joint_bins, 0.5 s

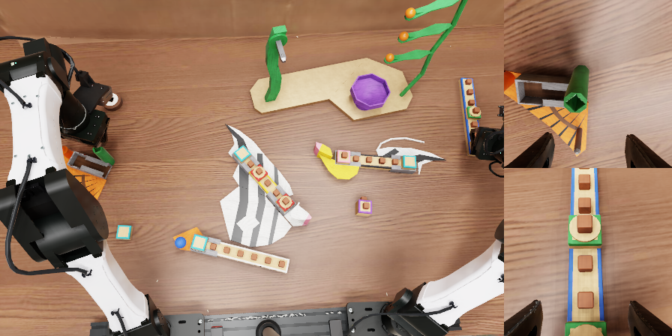R joints -42 116 68 -5 -23 -26, 399 -539 61, 69 -12 -71, -16 -99 1, 56. L joints 17 122 113 -79 -1 35, 403 373 147, 1 2 -100, -32 -95 -2, 47. Camera 44 46 888, 34 -2 -94, -6 -100 0

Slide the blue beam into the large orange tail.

128 128 128 128 128 128 149 130 131 119 139 128 134 125
